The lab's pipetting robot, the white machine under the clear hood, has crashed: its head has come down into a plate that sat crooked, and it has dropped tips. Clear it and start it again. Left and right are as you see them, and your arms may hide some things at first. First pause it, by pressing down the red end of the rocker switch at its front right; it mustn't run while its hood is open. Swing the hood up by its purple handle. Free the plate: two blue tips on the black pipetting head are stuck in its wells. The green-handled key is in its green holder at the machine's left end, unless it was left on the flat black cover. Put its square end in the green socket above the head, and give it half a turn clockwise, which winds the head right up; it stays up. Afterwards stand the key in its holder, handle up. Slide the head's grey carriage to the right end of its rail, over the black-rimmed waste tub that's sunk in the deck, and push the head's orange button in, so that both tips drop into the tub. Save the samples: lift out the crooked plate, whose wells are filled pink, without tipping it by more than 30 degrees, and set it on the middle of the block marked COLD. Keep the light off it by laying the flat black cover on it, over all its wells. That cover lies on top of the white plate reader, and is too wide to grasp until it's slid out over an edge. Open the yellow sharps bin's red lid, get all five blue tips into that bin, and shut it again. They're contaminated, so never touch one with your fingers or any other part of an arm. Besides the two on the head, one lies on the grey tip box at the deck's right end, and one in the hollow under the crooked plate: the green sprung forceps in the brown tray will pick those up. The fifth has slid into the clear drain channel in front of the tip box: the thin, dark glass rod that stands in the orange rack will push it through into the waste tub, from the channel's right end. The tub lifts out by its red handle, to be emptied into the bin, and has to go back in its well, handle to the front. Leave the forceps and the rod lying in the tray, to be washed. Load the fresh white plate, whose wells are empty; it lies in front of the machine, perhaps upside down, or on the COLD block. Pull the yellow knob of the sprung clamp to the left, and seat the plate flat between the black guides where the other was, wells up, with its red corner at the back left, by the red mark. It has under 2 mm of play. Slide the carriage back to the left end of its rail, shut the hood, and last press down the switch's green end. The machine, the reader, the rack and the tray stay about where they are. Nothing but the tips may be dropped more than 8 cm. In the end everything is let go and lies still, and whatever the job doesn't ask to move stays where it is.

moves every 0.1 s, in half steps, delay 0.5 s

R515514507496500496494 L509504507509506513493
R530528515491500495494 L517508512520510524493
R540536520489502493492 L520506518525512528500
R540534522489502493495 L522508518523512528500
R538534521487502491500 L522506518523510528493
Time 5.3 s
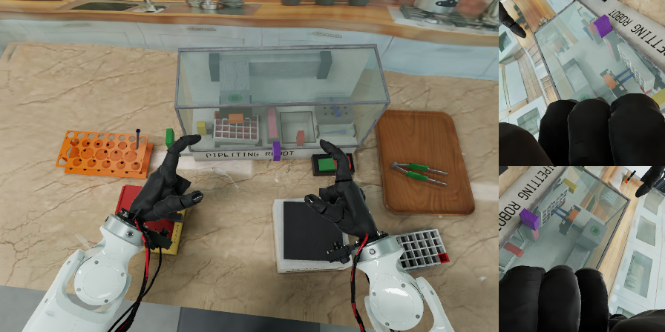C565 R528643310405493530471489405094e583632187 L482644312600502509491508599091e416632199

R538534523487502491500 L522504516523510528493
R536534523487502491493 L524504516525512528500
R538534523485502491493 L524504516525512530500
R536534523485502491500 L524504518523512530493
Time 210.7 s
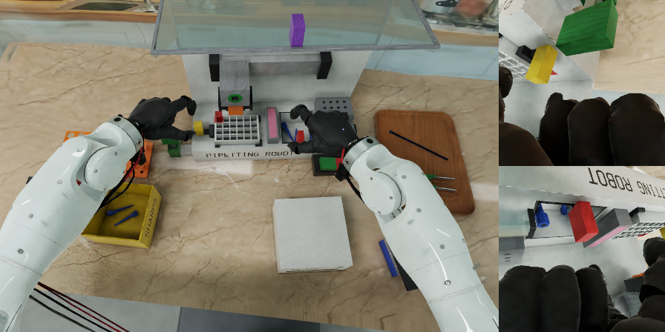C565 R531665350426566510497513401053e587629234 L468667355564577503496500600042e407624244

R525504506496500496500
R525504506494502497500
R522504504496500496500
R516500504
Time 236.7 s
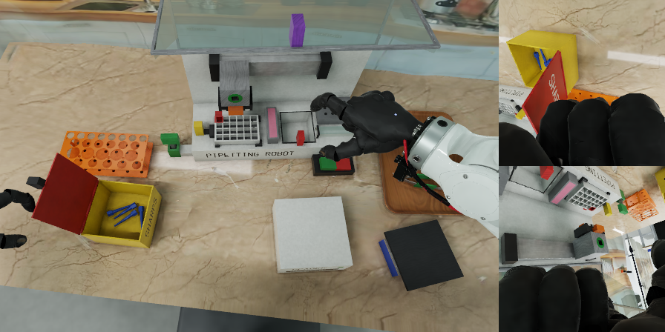C565 R536625327430571496522517404061e622583231 L402647288566572479477546586062e390598186

R506480497
R506482497502498498500
R506482495502496498500
R506480497
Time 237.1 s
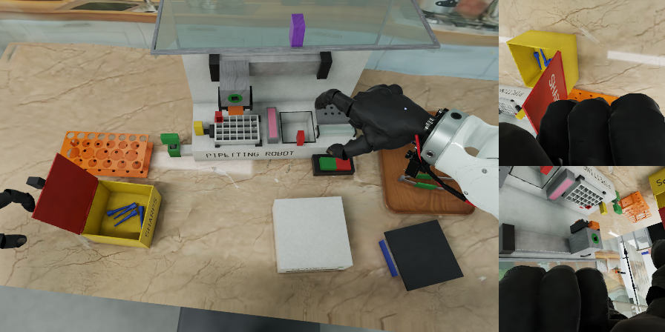C565 R537619325432573494527517405061e622581230 L402647288566572479477546586062e390598186

R504486500
R502492500
R502494500
R502496502
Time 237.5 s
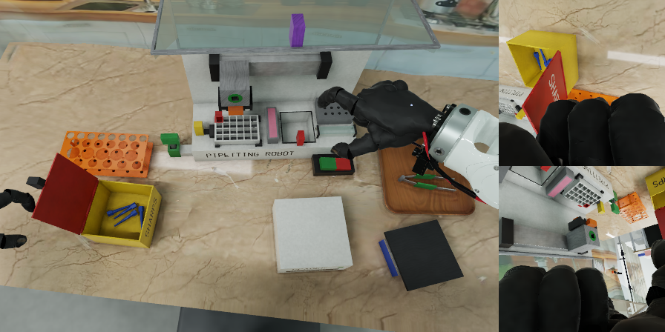C565 R537617324433574493529517406061e623580229 L402647288566572479477546586062e390598186

R502496502
R502496502
R502496502
hold
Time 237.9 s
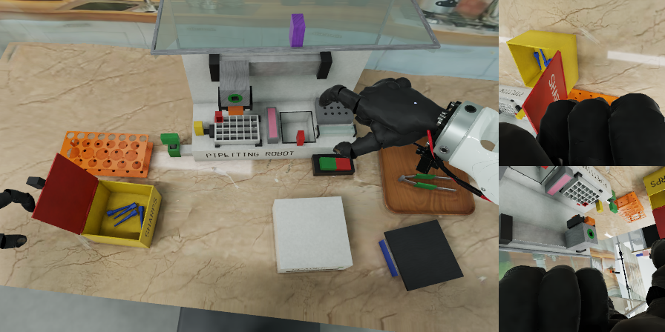C565 R538615324433574493530518406061e623579228 L402647288566572479477546586062e390598186

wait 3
R499470506505494489500 L516500500500498498500
R497440510510488479500 L532498499
R493432513514488483500 L534498499
R501434512515490485500 L534496497
R509434511514490483500 L538496496
R509426513517492484500 L540496496
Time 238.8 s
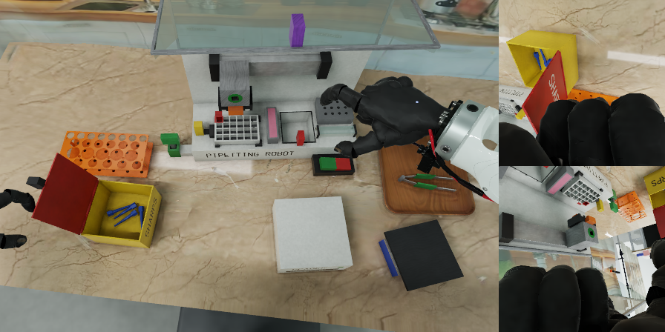C565 R538614324436576492531517407061e623579229 L403647288566572480476546585062e390598185

R516428521517494484500 L542498494
R523432526519494484500 L546500494
R520446524515496489500 L540500494
R521464528512498495500 L544506496
